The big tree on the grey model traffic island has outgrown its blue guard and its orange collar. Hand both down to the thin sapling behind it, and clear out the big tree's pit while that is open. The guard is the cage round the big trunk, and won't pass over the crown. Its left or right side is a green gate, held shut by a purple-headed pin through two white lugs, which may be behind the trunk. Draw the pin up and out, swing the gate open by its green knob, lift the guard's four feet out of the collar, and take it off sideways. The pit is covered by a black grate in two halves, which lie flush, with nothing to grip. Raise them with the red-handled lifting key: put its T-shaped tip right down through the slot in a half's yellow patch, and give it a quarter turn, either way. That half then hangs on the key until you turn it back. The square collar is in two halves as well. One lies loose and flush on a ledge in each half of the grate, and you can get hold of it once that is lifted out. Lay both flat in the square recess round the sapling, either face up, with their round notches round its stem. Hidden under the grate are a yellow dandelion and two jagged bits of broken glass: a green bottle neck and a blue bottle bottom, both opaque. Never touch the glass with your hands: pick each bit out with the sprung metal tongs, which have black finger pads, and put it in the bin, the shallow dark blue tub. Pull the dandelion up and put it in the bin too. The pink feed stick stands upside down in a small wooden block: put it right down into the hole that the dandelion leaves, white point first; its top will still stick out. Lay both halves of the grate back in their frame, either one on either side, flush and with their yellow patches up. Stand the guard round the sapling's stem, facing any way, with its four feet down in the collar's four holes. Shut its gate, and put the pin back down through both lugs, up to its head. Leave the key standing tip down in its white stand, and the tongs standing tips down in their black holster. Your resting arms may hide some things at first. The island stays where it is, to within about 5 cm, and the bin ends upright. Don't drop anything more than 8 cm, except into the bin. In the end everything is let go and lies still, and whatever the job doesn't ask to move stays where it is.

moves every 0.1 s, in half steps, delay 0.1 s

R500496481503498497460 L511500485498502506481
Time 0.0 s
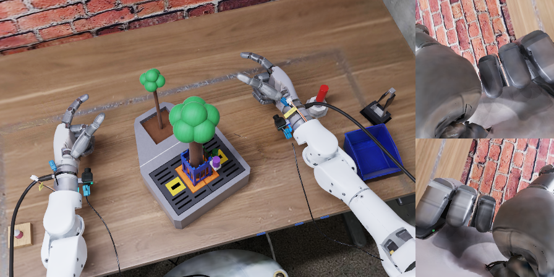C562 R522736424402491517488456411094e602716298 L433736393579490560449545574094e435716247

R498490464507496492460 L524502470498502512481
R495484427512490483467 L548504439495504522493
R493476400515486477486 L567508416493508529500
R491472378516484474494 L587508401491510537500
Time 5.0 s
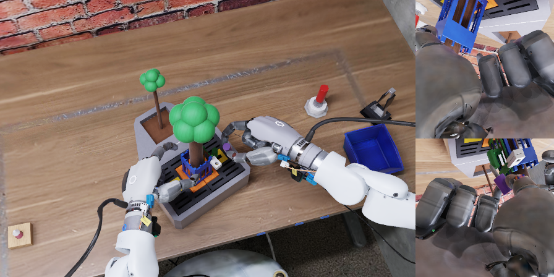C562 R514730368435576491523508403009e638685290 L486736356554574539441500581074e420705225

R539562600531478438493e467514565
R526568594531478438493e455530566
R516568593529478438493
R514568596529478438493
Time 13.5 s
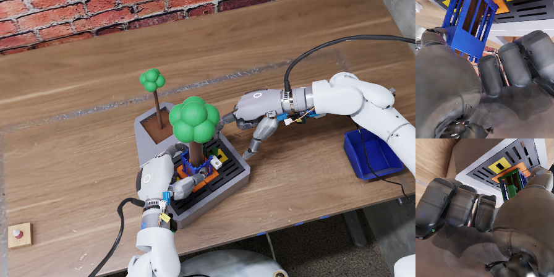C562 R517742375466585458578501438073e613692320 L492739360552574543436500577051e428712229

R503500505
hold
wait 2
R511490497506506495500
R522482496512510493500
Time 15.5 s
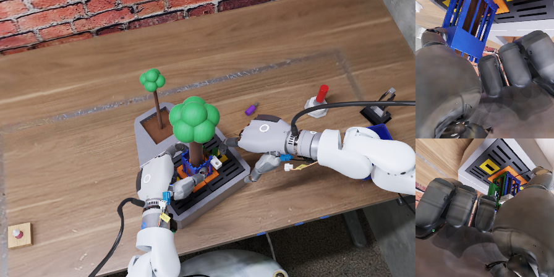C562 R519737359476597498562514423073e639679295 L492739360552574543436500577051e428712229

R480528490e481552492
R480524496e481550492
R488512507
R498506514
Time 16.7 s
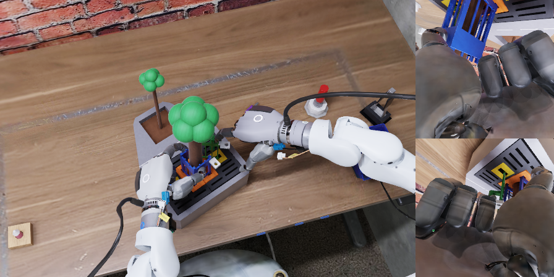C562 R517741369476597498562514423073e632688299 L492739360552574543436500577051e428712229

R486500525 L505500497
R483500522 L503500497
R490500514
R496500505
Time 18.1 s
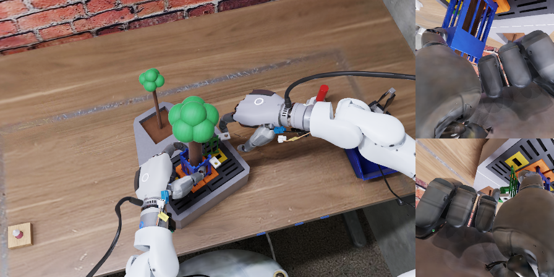C562 R520734377473596497559514420039e632686302 L492735359552574542437501577051e427711229

R500500500500500500500 L500500500
R500500500500500500500 L500500500500500500490
R493476504501502509500 L504494499
R520494517502508501500 L496490499
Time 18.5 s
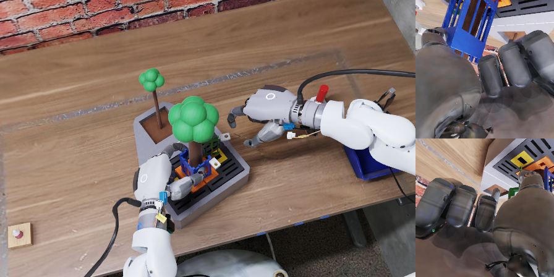C562 R524731380470595500553517417039e635683300 L491733358553574542437501578051e426711228

R502504499
R501500498
hold
R515500507499508504500 L484498497
R531500516496516505500 L468498494501500502490
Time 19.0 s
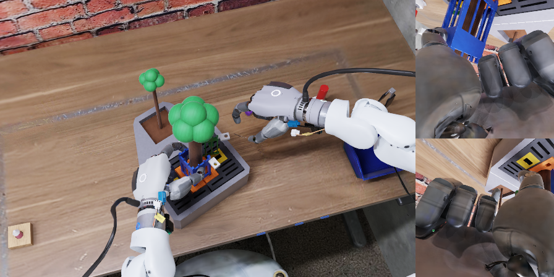C562 R524731380469595500552517416039e636682299 L491733357553573542437501578051e425710227

R562504529493530508500 L453500483
R583504538493542515500e522508436 L449500476
R607510545491554516500e519526418 L438500485
R618514546488560519500 L427502499
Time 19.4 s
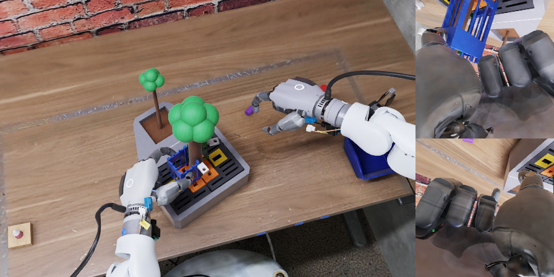C562 R539732388461592505525516405039e639682289 L483733353554573541438501579051e419703222

R625514549490562520500 L412498513
R624518544490562520500 L404498519
R625528536490562520500 L393480541
R622534531490562520500 L386464559501498502490
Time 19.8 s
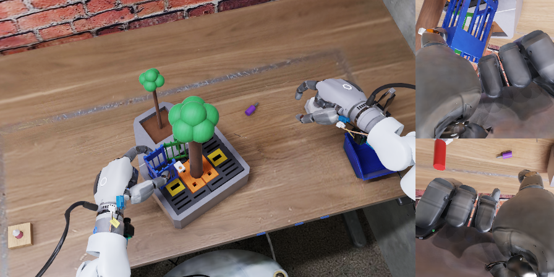C562 R564735398453586519480510403039e639691275 L467732357554573541438502579050e413695219

R608550531489564522500 L369466567505500504490
R594558535489566524500 L359480566505500504490
R551560545489560522500 L354516560501500504490
R520556556492554520500 L359534557
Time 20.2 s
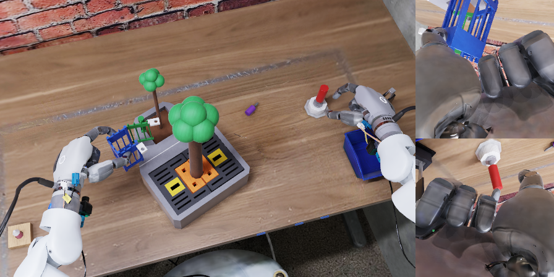C562 R584747405453581534438497422039e631702270 L444730368555573540441501580050e410692225

R493536550495538515500 L379552576501500502490
R484526537495524511500 L400560595
R489508522498512506500 L429558610
R496502507 L445554617502500501490
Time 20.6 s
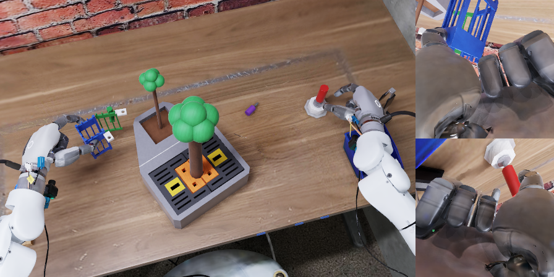C562 R583752412454578541424489436039e620712276 L424742383555574540441500581050e413697239

L466554592
L474552565
L482542532
L490530514
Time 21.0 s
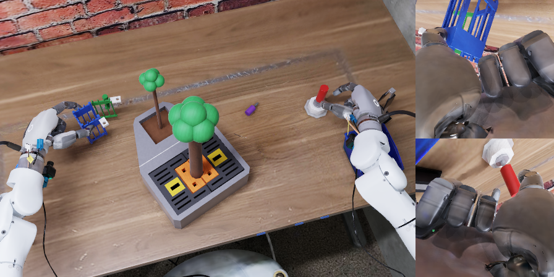C562 R583752413454578541424489436039e619712276 L421753396555574539442500582050e418701256

L493512504
L495504503
L497498503
L497498503
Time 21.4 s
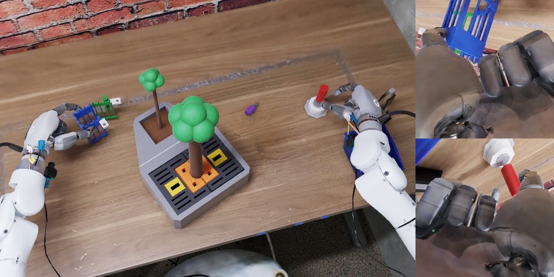C562 R583752412454578541424489436039e619712276 L420755396555574540442500581050e420701259

L497498503
L497498503
L497498503
L497498503
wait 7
R495506511500498500500
R487512521501496498500
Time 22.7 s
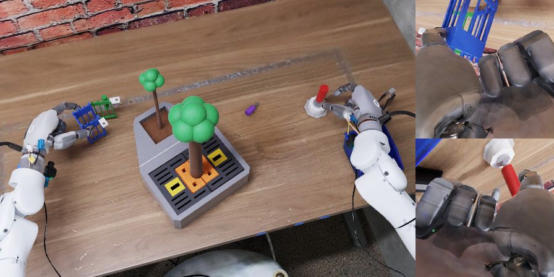C562 R583753413454579541424489436039e619713277 L420754397555574540442499581050e420701259

R481518528
R479520527
R480520523
R481518521
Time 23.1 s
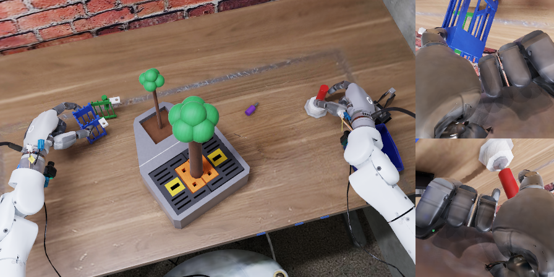C562 R580757417454579541425489435039e617713281 L420754397555574540442499581050e420701259

R490510514
R496502507
R499498504
R497496503
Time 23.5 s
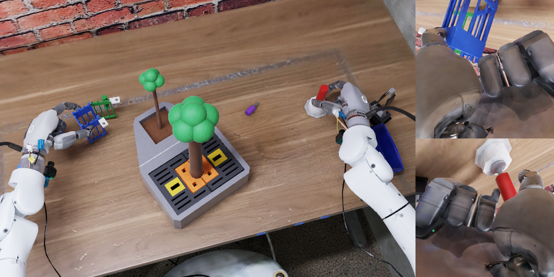C562 R578758419454579541425490435039e615714282 L420754397555574540442499581050e420701259

R497498503
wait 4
R500498500500500500460 L500500500500500500527
R500498500500500500460 L500500500500500500527
R500500500500500500484 L500500500500500500524
R500500500500500500484 L500502500500500500505
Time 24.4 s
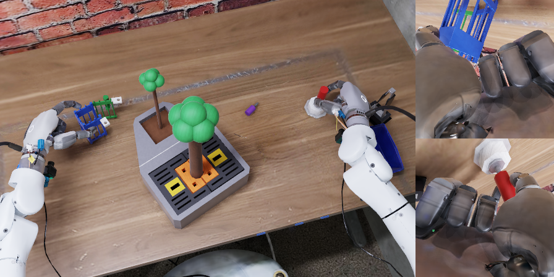C562 R578758419454579541425490435018e615714283 L420754397555574540442499581072e420701259

R500500500500500500484
hold
hold
hold
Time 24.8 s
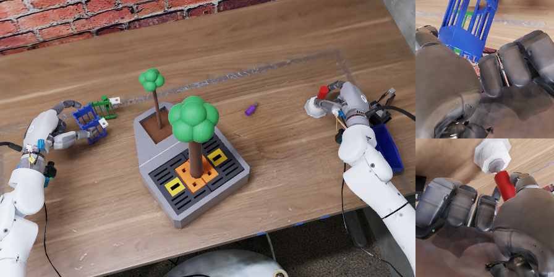C562 R578758419454579541425490435018e616714283 L420755397555574540442499581073e420701259

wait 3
R500482500
R500464500
R486454491502488501490
R472456483502476501490
R447472461498454499490
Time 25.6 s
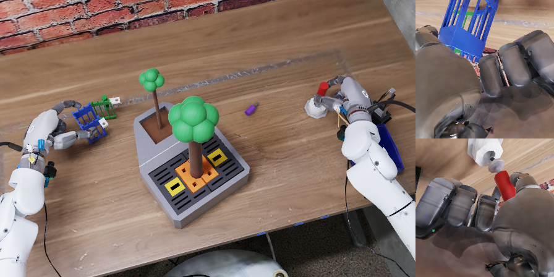C562 R575751418450578537430490429018e620710283 L420755397555574540442499581073e420701259

R428482447498438499490
R421482438499430498490
R419484436497430497490
R412476438497428497490
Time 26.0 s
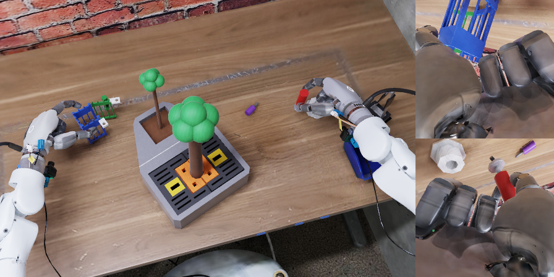C562 R557746406439579509471489405018e630701284 L420755397555574540442499581073e420701259

R408468438499428498490
R405462440500428500490
R403462441500426500490
R403468441498426499490
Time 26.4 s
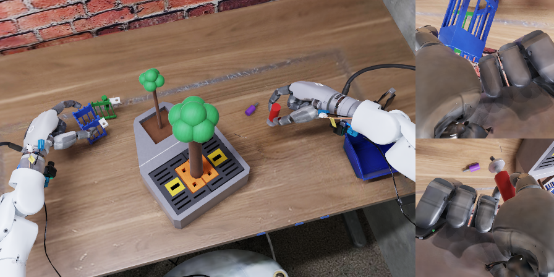C562 R538741391444579476523487404019e629695296 L420755397555574540442499581073e420701259

R402470443500428500490
R400476442500428500490
R400478442500428500490
R413488455500438500490
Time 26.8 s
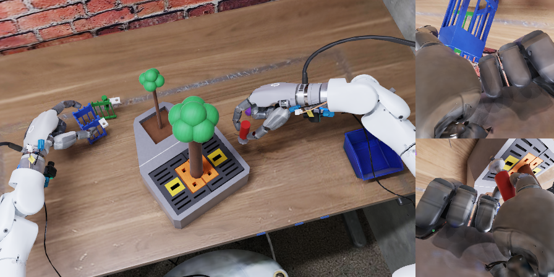C562 R518737377465579450569486429019e615696314 L420755397555574540442499581073e420701259

R428498463500450500490
R458516481500470500490
R479526494500486500490
R499522502e488490513
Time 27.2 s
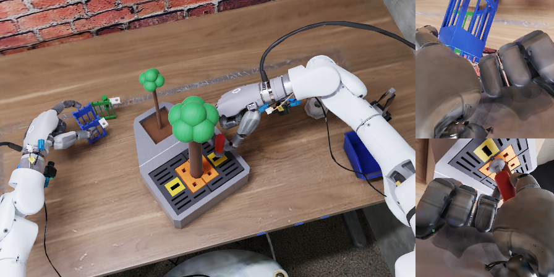C562 R508739372478579443584486447019e599695326 L420755397555574540442499581073e420701259

R502508501e502490507
hold
hold
hold
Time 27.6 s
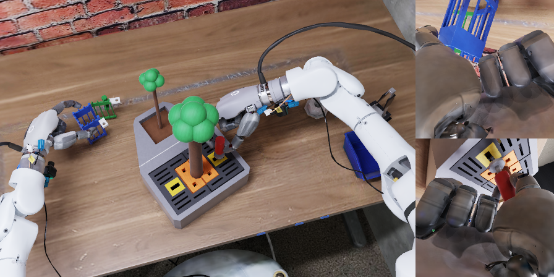C562 R508740371479579443584485448019e598695327 L420755397555574540442499581073e420701259

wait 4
R497502503500504500490
R494504506500508500490
R498510501500506500490
R501514498
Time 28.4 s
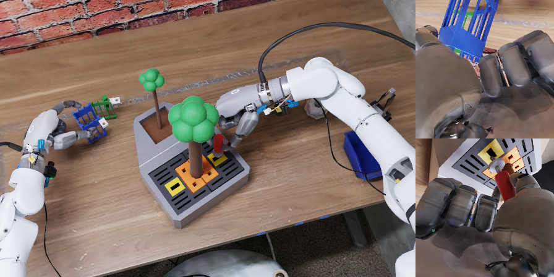C562 R508740373476579444582486445019e599695326 L420755397555574540442499581073e420701259

R501516498
R501516498
R501514498
R501516498
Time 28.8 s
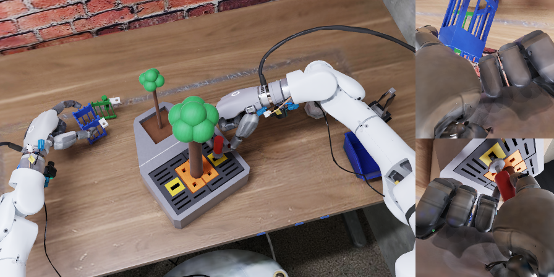C562 R508742373476579444582486445019e598696326 L420755397555574540442499581073e420701259

R499522498
R499526498
R501518498
R500506500
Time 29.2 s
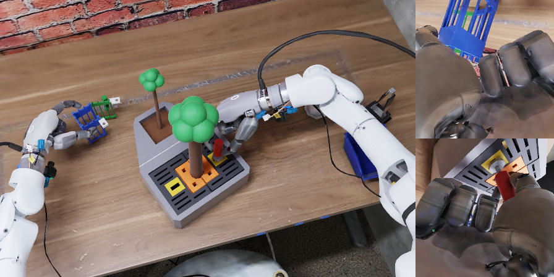C562 R508746372476579444582486445019e598696326 L420755397555574540442499581073e420701259

hold
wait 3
R501502498500512500490
R501500498501524498490
R502502494498538499490
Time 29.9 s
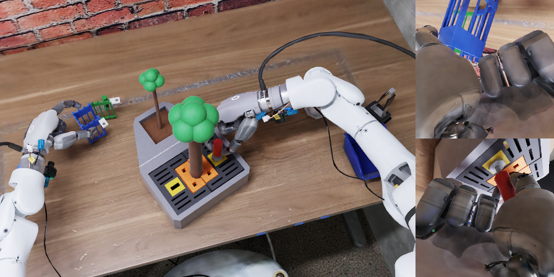C562 R508746373472579446577486438019e603698321 L420755397555574540442499581073e420701259

R499500491500544500490
R499500491499548502490
R499500489500548500490
R499500489500548500490
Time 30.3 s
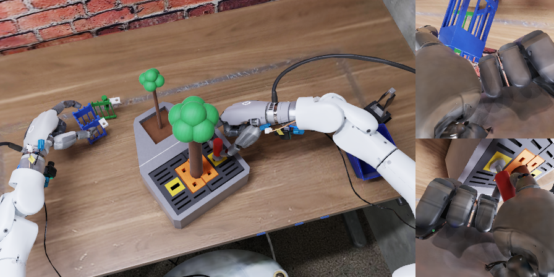C562 R507746373456579458553485416018e617701306 L420755397555574540442499581073e420701259

R499500489500548500490
R499500489500548500490
R499500489500548500490
R499500489498546501490
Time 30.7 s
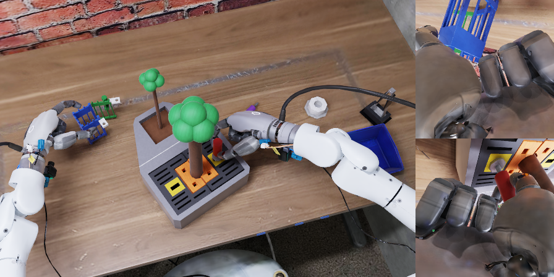C562 R507746373444580476521486403018e622705292 L420755397555574540442499581073e420701259

R499500489498546501490
R497500489498548501490
R491502487498548501490
R490502484498546501490
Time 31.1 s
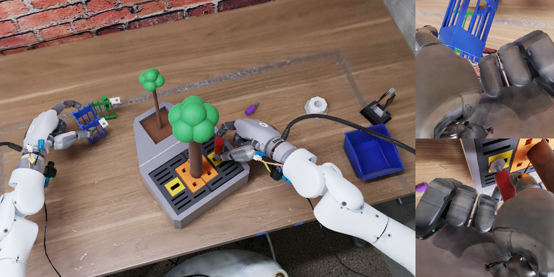C562 R508746373440580497486486402018e616713283 L420755397555574540442499581073e420701259

R488502484498544501490
R486502485498538501490
R485502487498532501490
R489502488498518501490
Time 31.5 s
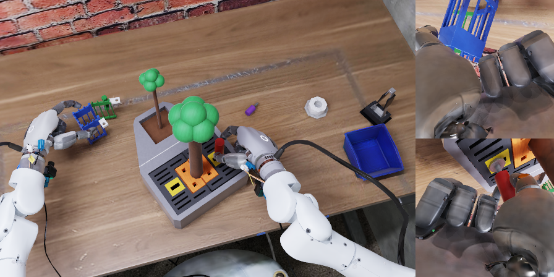C562 R507746372441579515458486410018e604720279 L420755397555574540442499581073e420701259

R492502491
hold
hold
hold
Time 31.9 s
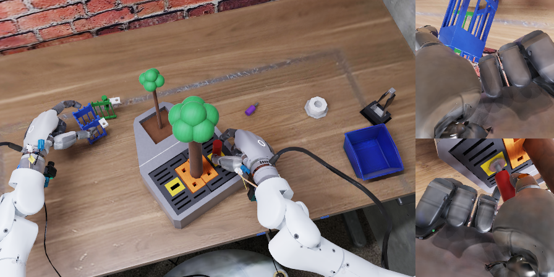C562 R506746372441579516457485411018e600722279 L420755397555574540442499581073e420701259

hold
R500490500
R500478500
R500454500
R501434504
R521442521e510492522
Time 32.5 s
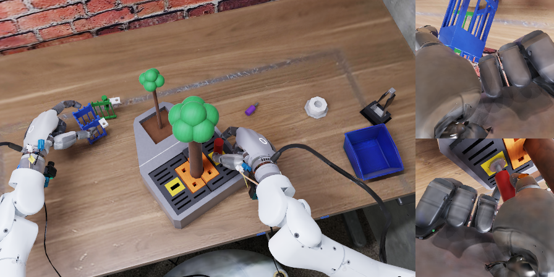C562 R507740371442580515456484412018e601721282 L420755397555574540442499581073e420701259

R541456536e524490505
R581466544
R604464542504500499490
R616478546505502497490
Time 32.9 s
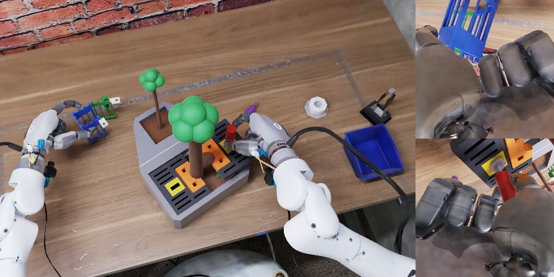C562 R519733378441579514458485411018e608718282 L420755397555574540442499581073e420701259

R618496546506502495490
R612542545504502495490
R612578545504504495490e527490425
R587600522503504490490e516494434
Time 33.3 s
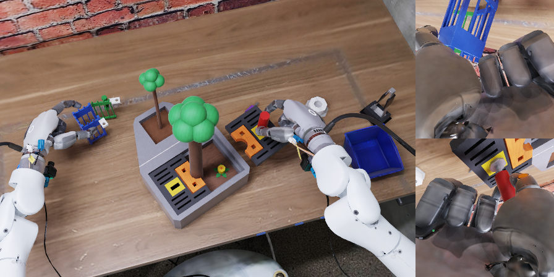C562 R539739386442580517458489410018e617714272 L420755397555574540442499581073e420701259

R563600505507504485490
R516570488516500474490
R488546478524498463490
R463518470524496463490
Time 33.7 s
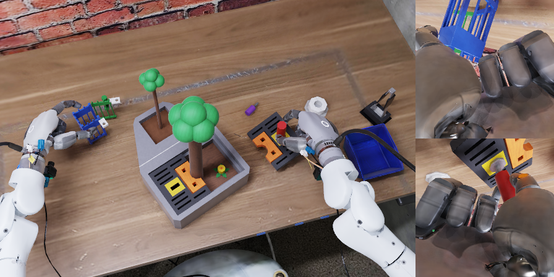C562 R547752387459587529455508411018e619714266 L420755397555574540442499581073e420701259

R459506471523496467490
R469496484517496478490
R483500493508498488490
R506500506504500493490
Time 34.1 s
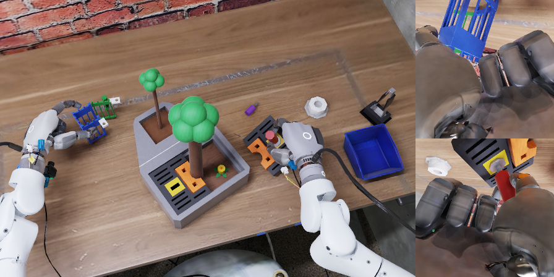C562 R542753383473589538459525412018e618714268 L420755397555574540442499581073e420701259

R515498513
R520496517
R524496518
R526496518499500502490
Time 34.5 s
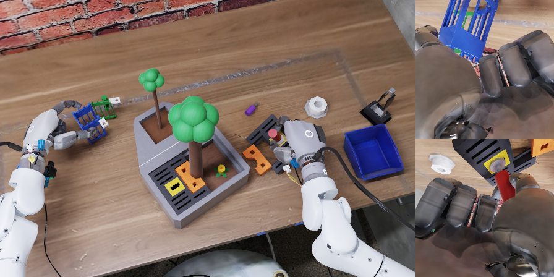C562 R545753386475589539460527412018e619713269 L420755397555574540442499581073e420701259

R529496521
R531494522499500504490
R529494521
R521494513
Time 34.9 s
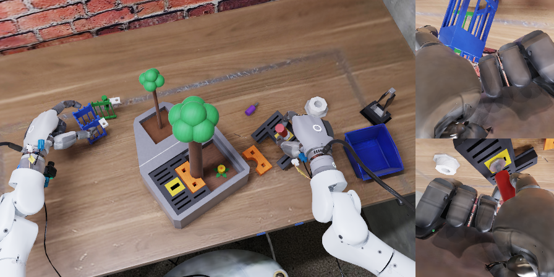C562 R550753389472589537459524412018e621712269 L420755397555574540442499581073e420701259

R508496507
hold
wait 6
R508490502499504504490
R516480503498506506490
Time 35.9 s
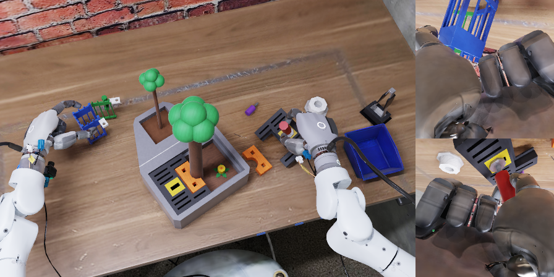C562 R551752390472588537459524412018e621712267 L420755397555574540442499581073e420701259

R524486484493524517490
R529502465489542528490
R526518443486554538490
R524526434483558541490
